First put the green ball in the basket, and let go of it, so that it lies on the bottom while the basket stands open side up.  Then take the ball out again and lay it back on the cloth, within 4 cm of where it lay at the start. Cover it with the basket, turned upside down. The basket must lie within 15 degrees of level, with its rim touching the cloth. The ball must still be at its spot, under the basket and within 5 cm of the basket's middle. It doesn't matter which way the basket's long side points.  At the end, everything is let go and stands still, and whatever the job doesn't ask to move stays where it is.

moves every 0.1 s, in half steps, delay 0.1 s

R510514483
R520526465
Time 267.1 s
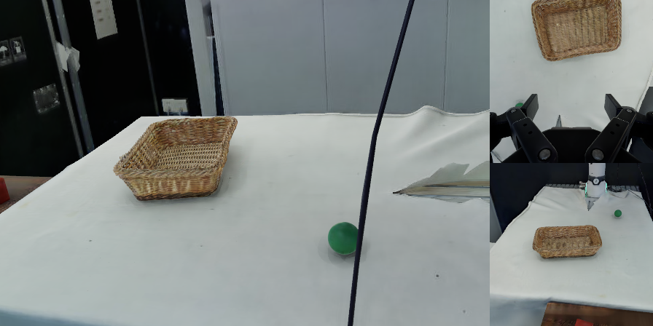C522 R489514465503600507525492597089e600429422

R538550431498502502500
R552566403
R569578376497502504500
R582582365497502506500
R590584362497502506500
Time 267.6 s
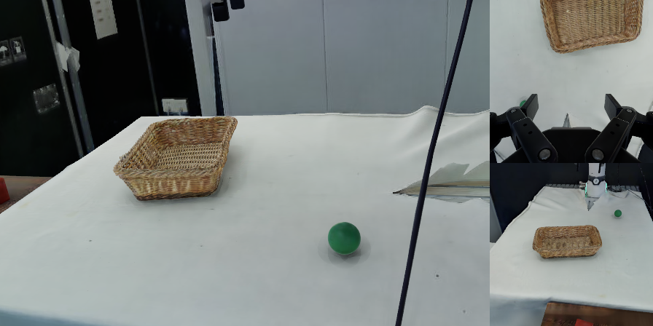C522 R495528450505600505526494596089e605428421

R592582364497502508500
R590582366497502508500
R588582368499502508500
R585586373499502508500
R583588373499504508500
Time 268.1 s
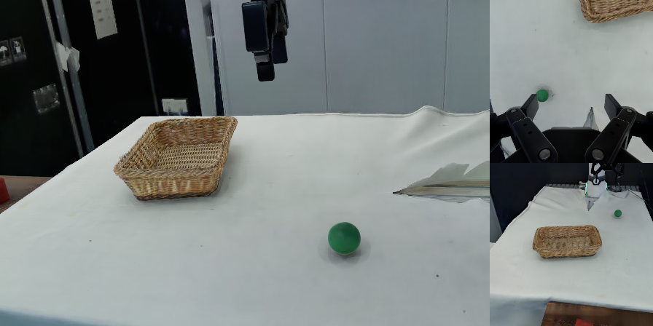C522 R510546425504600502526497596089e614428422

R578596381497504508500
R574602386497504506500
R563606405497504506500
R551610421497504504500
R532606446496504502500
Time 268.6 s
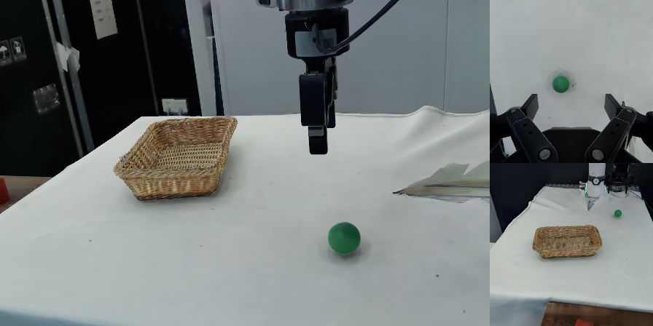C522 R522566405500600501526499596089e613428420

R518602464496506500500
R506582481498506498500
R499564488
R497538490
R493516491
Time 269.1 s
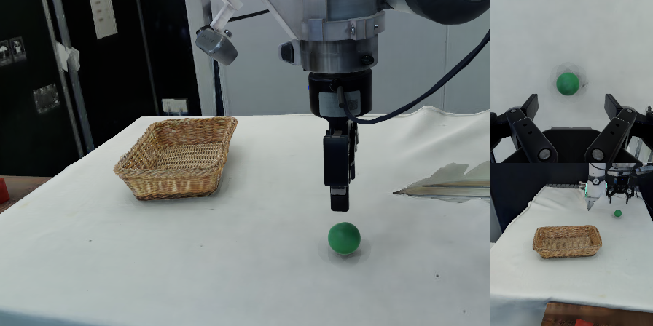C522 R526581402500600501527499596089e601428415

R491502489
R491494489
R491494489
R493496489
R495496489
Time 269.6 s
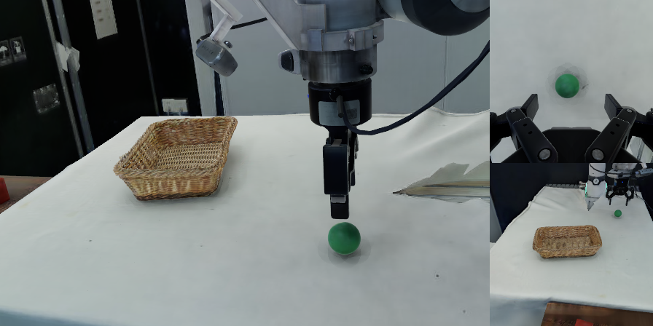C522 R525582402500600501528499596089e599429414

R495496489
R495496489
R495496489
R495496489
R495496491
R495496495
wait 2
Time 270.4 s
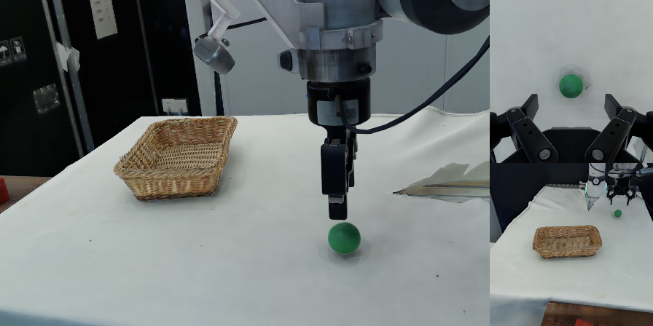C522 R525581401500600500529500596089e598429414

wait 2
R502522502
R502544502
R502566502
R507584505
R507582507
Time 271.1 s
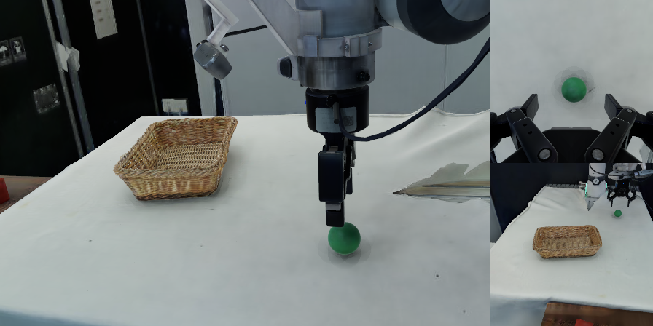C522 R524586400499600499530502595089e593430412

R507570507
R502546504
R498524500
R496510499500498500460
R496502499500498500460
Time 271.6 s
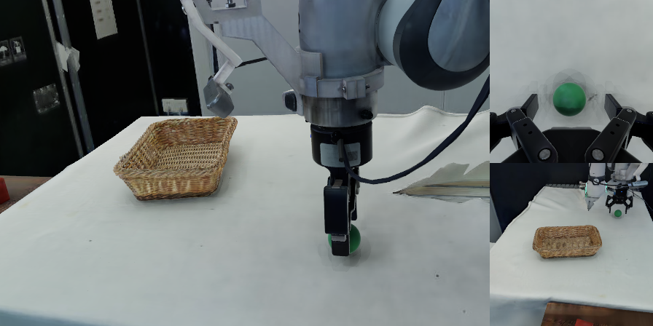C522 R525595401500600500530500595088e583433407

R498500498500498500460
R500502500500498500460
R502502500500498500460
R502502500500498500460
R502478500500498500460
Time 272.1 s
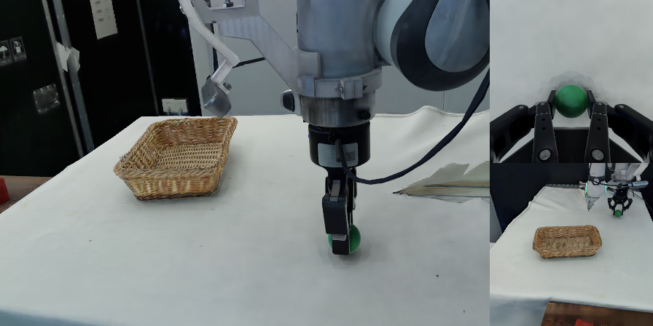C522 R524595401500600500530500595044e584433407

R502454500500498500460
R497410508500498500460
R494368517
R473346544498496500490
R457340572498494502490
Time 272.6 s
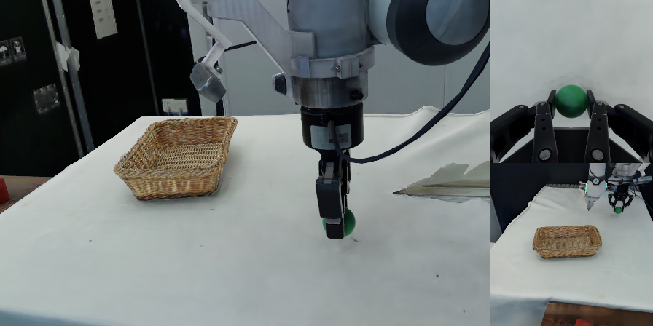C522 R522583402501600500528499596044e592430412

R435372609500492502490
R422408637502490502490
R412452654504490500490
R407482659508488497490
R403502657507488495490
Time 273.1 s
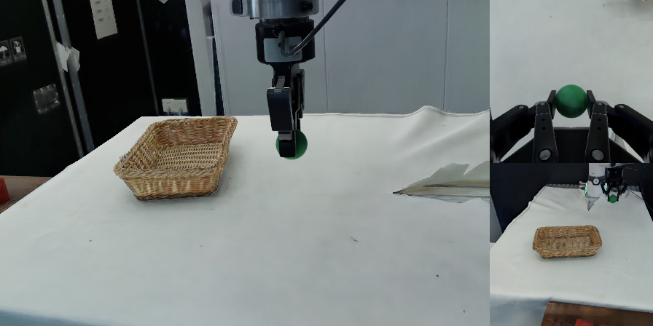C522 R507564423496600497524504597044e602429420

R398514652507488491490
R392518651507488491490
R390520653507488491490
R388518655507488491490
R391516657505488491490
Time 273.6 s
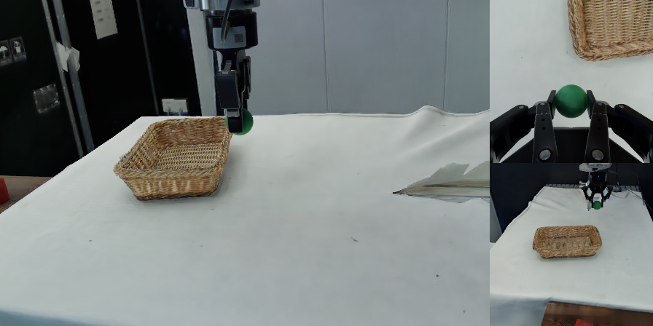C522 R488564448496600498517502599044e584433418

R391516657505488491490
R392518655503490492490
R399526644503492492490
R405534631501492492490
R423548606501494494490
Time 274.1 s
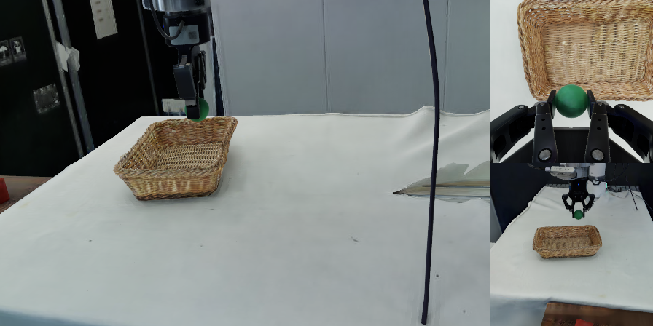C522 R469565474497600500511500599044e563444419

R436558587499496494490
R461560557499498494490
R480554537
R493536523
R498518516
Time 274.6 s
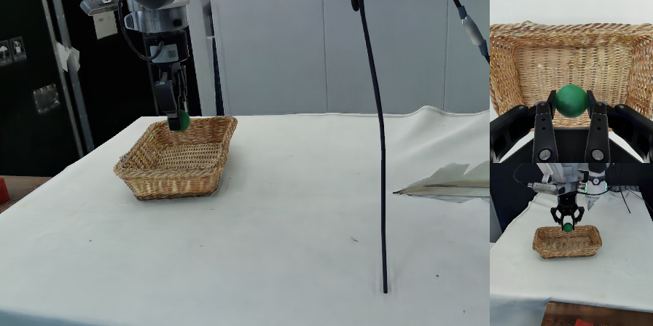C522 R461574483499600501510499600044e551454423

R500506514
R502500516
R504502518
R508502517
R508504517
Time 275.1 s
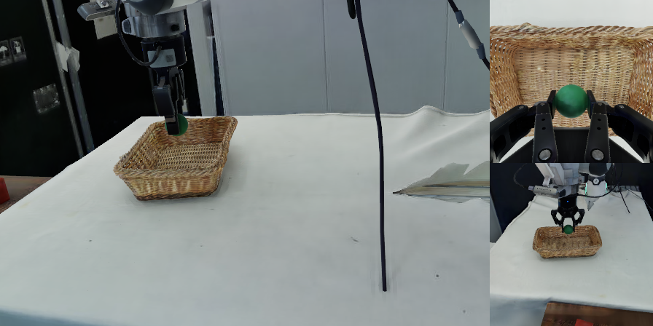C522 R460575483499600501510499600044e550455423

R508504515
R508504515
R508504515
R508504515
R508504515
R508504515
R505504511
R501504506
hold
R496502497
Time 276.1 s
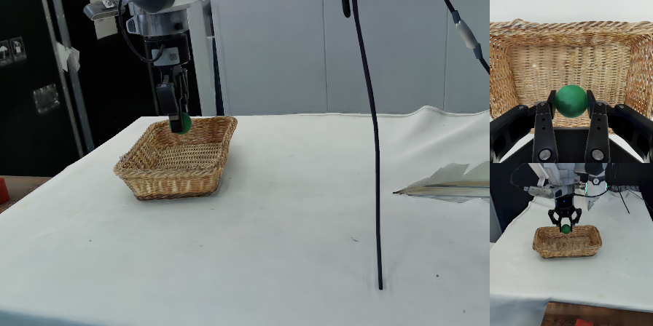C522 R461575485500600500510500599044e550456425

R498502496
R498502498
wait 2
R500518498
R500534498
R498556498
R496572500
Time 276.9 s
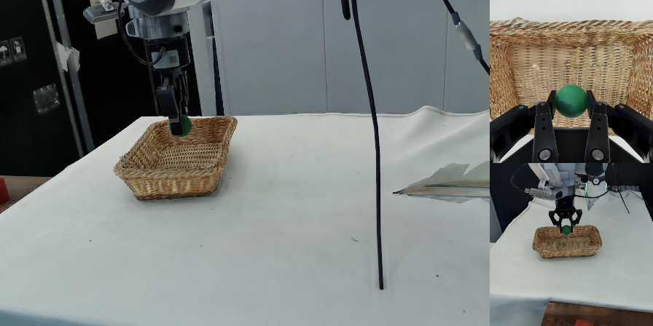C522 R462577484501600499510501600044e549457425

R493574505
R493568507
R491552507
R491536505
R489518505
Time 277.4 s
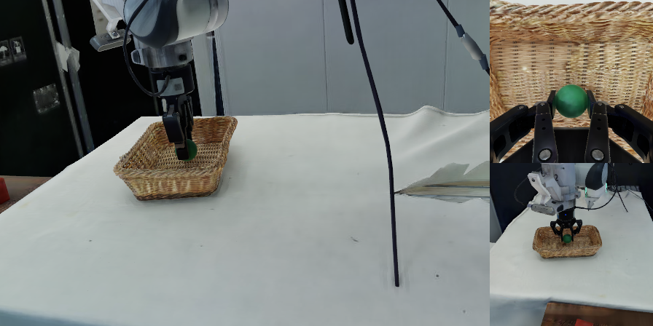C522 R462590484502600499510501600044e545462426

R488506503
R490502503
R492502503
R494502503502500504535
R496502502502500504535
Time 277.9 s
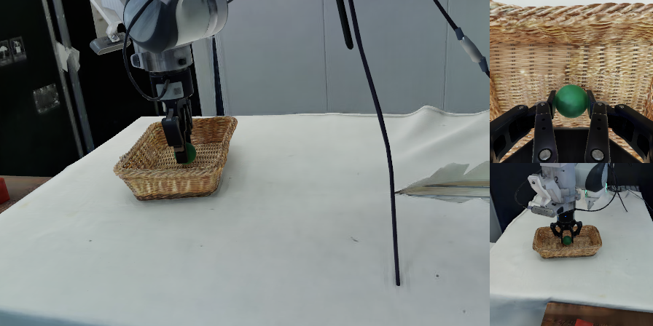C522 R461590485501600499510500600044e545463427

R498502502500500502535
R500502500500500502528
R500482500500500502515
R500462500
R502442498
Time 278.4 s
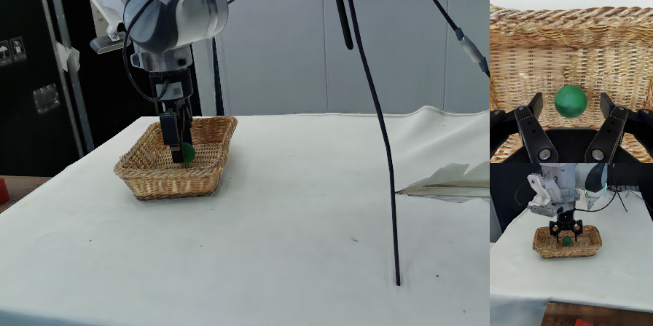C522 R460590485500600500510500600078e545463427

R506426497
R512426497
R518432496
R522452495501500494500
R524472495503498494500
